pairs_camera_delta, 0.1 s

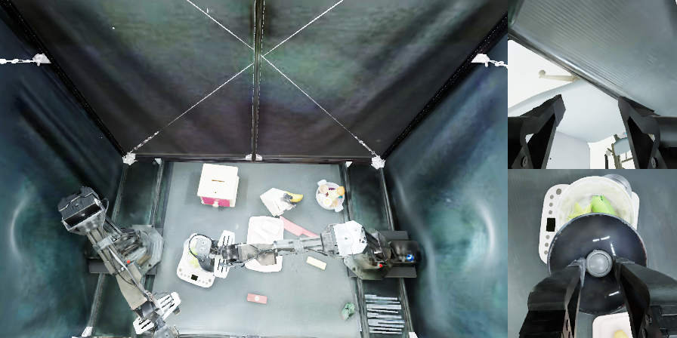R -148 314 1055, -55 26 79, 18 -89 42, 26. L -285 510 984, 19 66 73, 80 -53 27, 55. Camera 1244, 1 -43 -90

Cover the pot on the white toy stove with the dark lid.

R: position x=-12 y=-6 z=-1 rotation rx=+0.0 ry=-1.5 rz=-0.4 grip=-26 | L: rotation rx=-0.1 ry=-0.1 rz=+0.0 grip=+1
